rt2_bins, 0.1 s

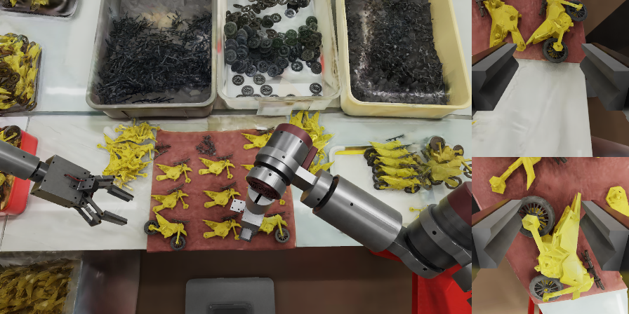R 358 -70 33, -6 2 -100, 93 -35 -7, 46. L 385 241 95, -27 -58 -77, -95 4 30, 51. Camera 282 -30 820, 31 -1 -95, -2 -100 0

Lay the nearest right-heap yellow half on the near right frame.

0 128 128 127 128 128 128 146 128 128 128 128 128 128 94
